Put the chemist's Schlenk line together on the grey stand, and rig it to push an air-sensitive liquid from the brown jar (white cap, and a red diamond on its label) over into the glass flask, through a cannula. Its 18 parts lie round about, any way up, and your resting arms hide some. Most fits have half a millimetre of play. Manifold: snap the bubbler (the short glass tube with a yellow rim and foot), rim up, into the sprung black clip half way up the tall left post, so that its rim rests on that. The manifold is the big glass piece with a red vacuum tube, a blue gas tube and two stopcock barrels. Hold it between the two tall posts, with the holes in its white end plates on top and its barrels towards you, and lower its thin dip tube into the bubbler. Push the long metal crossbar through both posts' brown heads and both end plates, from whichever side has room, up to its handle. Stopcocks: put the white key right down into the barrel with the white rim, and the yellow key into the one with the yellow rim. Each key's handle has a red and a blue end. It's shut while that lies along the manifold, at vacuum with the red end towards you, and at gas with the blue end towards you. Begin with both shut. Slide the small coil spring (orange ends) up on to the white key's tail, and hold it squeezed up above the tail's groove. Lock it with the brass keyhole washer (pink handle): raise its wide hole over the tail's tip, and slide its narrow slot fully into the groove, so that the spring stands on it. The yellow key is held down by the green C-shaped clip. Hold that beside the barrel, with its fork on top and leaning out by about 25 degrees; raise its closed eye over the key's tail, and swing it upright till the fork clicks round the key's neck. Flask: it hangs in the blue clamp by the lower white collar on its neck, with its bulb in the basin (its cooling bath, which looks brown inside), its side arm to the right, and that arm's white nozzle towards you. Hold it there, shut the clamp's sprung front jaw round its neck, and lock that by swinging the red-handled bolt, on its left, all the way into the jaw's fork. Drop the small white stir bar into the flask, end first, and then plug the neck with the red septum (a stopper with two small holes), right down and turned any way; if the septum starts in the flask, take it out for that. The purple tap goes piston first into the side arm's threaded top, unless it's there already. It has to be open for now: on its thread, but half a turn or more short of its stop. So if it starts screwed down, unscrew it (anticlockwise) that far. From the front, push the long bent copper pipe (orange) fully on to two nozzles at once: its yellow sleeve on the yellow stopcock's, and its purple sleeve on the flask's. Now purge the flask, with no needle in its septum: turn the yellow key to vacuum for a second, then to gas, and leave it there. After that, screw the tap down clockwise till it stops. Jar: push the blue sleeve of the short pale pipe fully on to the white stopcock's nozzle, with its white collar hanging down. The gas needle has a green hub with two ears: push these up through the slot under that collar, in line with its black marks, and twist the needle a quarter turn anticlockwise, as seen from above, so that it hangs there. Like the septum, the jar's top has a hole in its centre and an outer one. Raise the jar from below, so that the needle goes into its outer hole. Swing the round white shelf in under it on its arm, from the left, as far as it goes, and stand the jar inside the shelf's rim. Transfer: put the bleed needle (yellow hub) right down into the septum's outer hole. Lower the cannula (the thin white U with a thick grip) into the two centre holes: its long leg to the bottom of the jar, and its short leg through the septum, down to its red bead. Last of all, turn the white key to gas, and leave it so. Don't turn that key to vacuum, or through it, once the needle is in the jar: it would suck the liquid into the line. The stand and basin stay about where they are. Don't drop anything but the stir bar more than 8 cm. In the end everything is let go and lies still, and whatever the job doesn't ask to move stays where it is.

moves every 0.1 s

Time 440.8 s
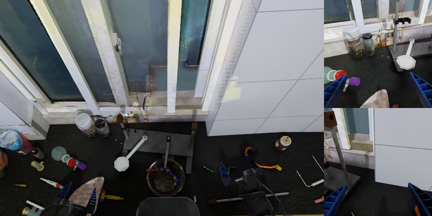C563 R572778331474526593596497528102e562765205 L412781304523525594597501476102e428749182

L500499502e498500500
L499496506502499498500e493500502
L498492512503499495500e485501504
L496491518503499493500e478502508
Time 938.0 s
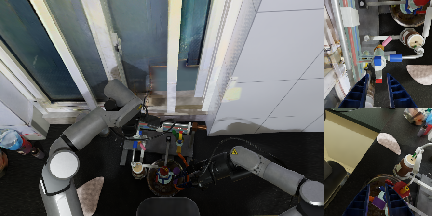C563 R509776305417552480463475589025e608706276 L467752354501600503488503401029e427681301

hold
hold
hold
hold
L501508499e501503502
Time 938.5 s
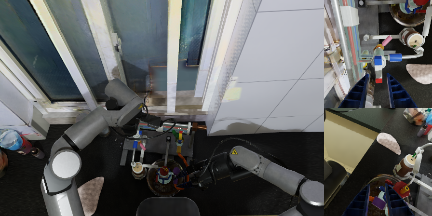C563 R509776305417552480463475589025e608706276 L467752354500600502488502401029e428681302

L501523499499500500500e501507504
L500528499e501509504
L499516498e501506503
L500504499
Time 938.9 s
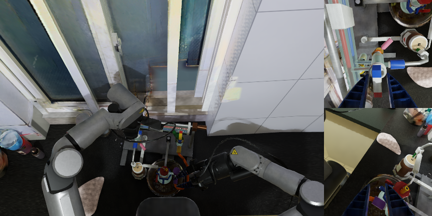C563 R509776305417552480463475589025e608706276 L467759354500600501488501401029e427683303

hold
hold
hold
L501500500499500500470
L500500500499500500470
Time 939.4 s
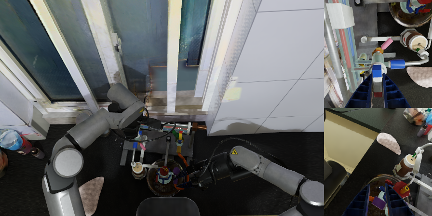C563 R509776305417552480463475589025e608706276 L467759354500600501488501401014e428684303

L501500500500500500484
L501500500500500500488
L501500500500500500488
L500500500500500500488
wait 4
L500500500500518500490
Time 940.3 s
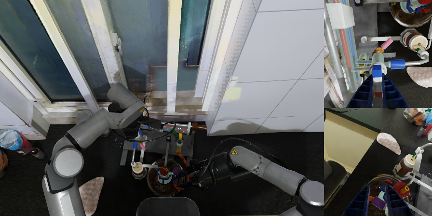C563 R509776305417552480463475589025e608706276 L467759354500600501482501402013e427684303

L500500500500536500490
L500500499500540500490
L500500499500540500490
L500500499499541500490
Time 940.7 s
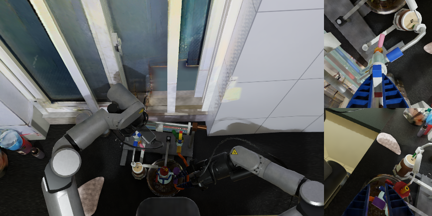C563 R509776305417552480463475589025e608706276 L467759354500600501429501430013e426685303

L500500499499541500490
L500500499500540501490e501497499
L500500499500540501490e501495498
L499500499500540501490
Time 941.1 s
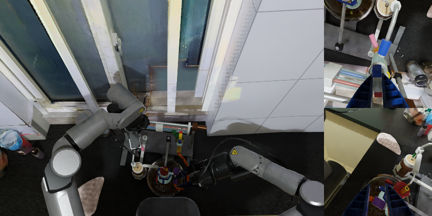C563 R509776305417552480463475589025e608706276 L467759354500600501401500485013e426685303

L499500499499540500490
L499500499499522500490
L499500499500504500490
hold
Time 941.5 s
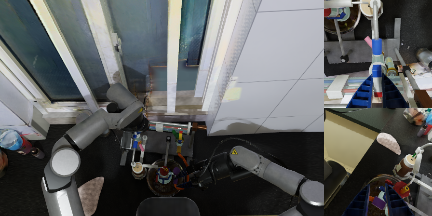C563 R509776305417552480463475589025e608706276 L467759354500600501401500513013e426686303

hold
hold
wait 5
L499500499499500500517
L499500499499500500517
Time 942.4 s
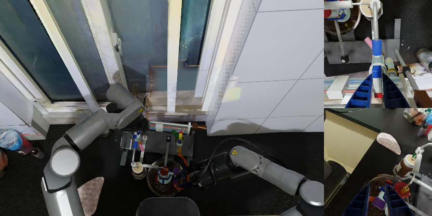C563 R509776305417552480463475589025e608706276 L467759354500600501401500513015e426686303

L499500500500500501513
hold
hold
hold
L499490501e503493498
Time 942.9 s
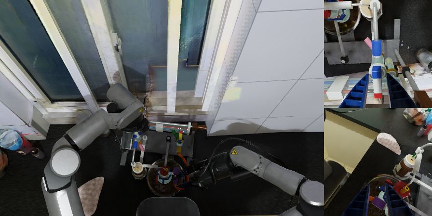C563 R509776305417552480463475589025e608706276 L467759354500600500401500513028e426686303

L499471501e508481493
L500465501e509478491
L500480502e505488495
L499495500
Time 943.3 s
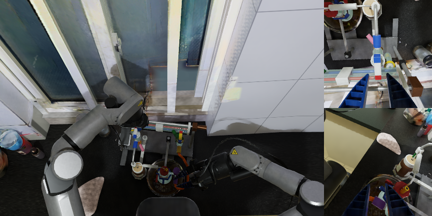C563 R509776305417552480463475589025e608706276 L467749354500600501401500513028e429680301

L499501499
hold
hold
hold
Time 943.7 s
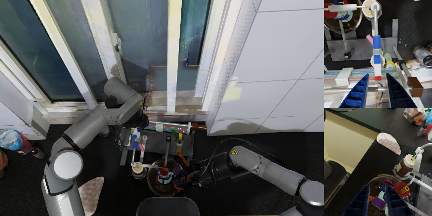C563 R509776305417552480463475589025e608706276 L467750354500600501401499513028e429680301

hold
hold
hold
hold
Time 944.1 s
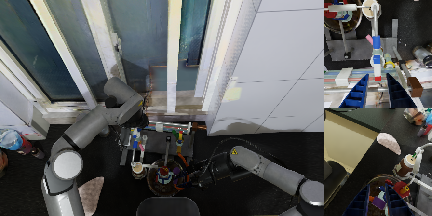C563 R509776305417552480463475589025e608706276 L467750354499600500401499513028e429680301

hold
hold
hold
hold
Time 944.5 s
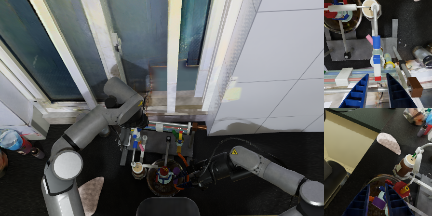C563 R509776305417552480463475589025e608706276 L467750354499600500401499513028e429680301

hold
hold
hold
hold
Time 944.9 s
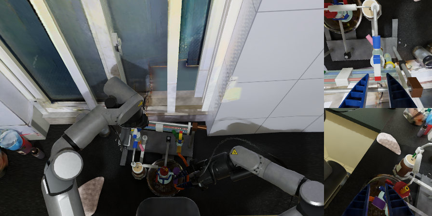C563 R509776305417552480463475589025e608706276 L467750354499600500401499513028e429680301

done
